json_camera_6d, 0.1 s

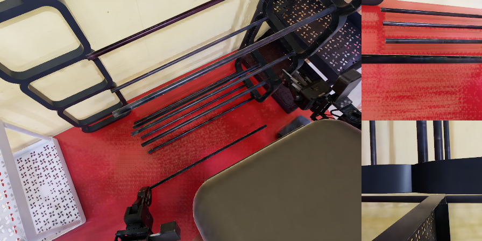R 331 -145 660, -46 -75 48, 89 -43 17, 23. L -116 238 712, 7 -54 84, 30 81 50, 10. Camera 848, 0 -28 -96
{"right": {"position": [0.331, -0.145, 0.660], "rotation": [-0.079, -0.505, -0.860, 0.887, -0.429, 0.171], "gripper": 0.023}, "left": {"position": [-0.116, 0.238, 0.712], "rotation": [0.951, -0.215, -0.223, 0.302, 0.810, 0.502], "gripper": 0.010}}

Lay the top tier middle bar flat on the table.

{"right": {"position": [0.331, -0.145, 0.660], "rotation": [-0.079, -0.504, -0.860, 0.886, -0.431, 0.171], "gripper": 0.000}, "left": {"position": [-0.114, 0.248, 0.732], "rotation": [0.938, -0.250, -0.238, 0.333, 0.840, 0.428], "gripper": 0.000}}
